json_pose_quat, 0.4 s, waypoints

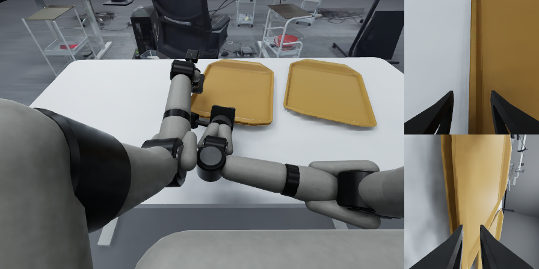R 549 -6 66, 88 -19 -43, 41 -11 90, 17. L 750 94 52, 74 -18 -65, -23 -97 0, 39. Base. Camera 65 61 490, 69 1 -72, 0 -100 -1
{"right": {"position": [0.549, -0.006, 0.066], "rotation": [0.414, 0.664, 0.522, 0.340], "gripper": 0.017}, "left": {"position": [0.750, 0.094, 0.052], "rotation": [0.050, 0.901, -0.106, 0.418], "gripper": 0.039}, "base": [0.000, 0.000, 0.000]}

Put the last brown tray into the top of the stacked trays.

{"right": {"position": [0.504, -0.080, 0.077], "rotation": [0.418, 0.677, 0.507, 0.331]}, "left": {"position": [0.736, 0.116, 0.096], "rotation": [0.045, 0.894, -0.108, 0.432], "gripper": 0.040}, "base": [0.000, 0.000, 0.001]}
